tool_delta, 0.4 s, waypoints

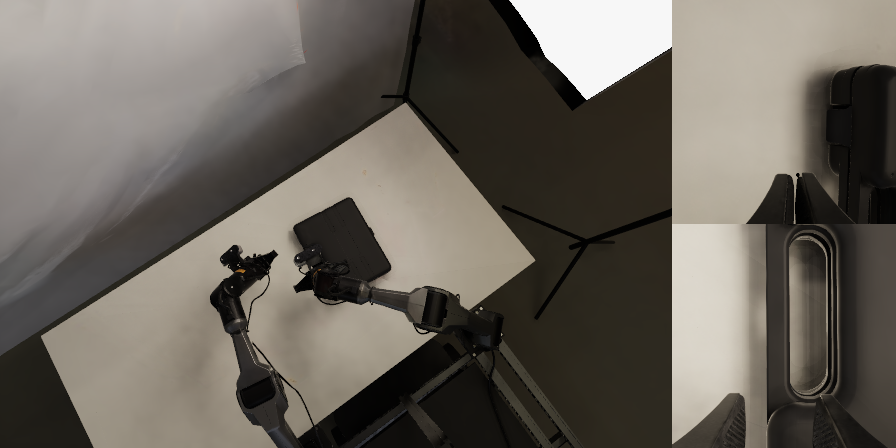R -50 1235 164, -13 96 27, 89 -1 46, 25. L -203 1240 208, 33 77 54, 70 -59 40, 0. Camera 1342, 0 97 24, 100 0 0

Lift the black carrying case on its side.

R503500582500489500499 L495504493497499501500
